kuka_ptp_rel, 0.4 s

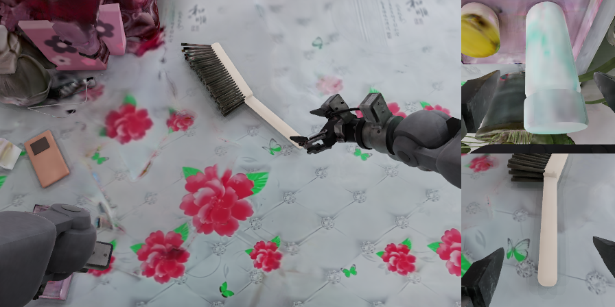R joints -116 -48 54 97 103 3 -16, 591 -114 92, 46 62 -64, 80 -60 0, 88. L joints 79 79 -21 -137 -55 29 28, 256 443 121, 2 57 -82, -100 6 1, 87. Camera 154 2 855, 43 6 -90, 3 -100 -6

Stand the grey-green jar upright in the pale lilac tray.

R: GRIP(88.0)
L: PTP_REL {A1 -1.75, A2 2.49, A3 -6.13, A4 0.97, A5 -4.02, A6 0.62, A7 4.42}
L: GRIP(87.8)
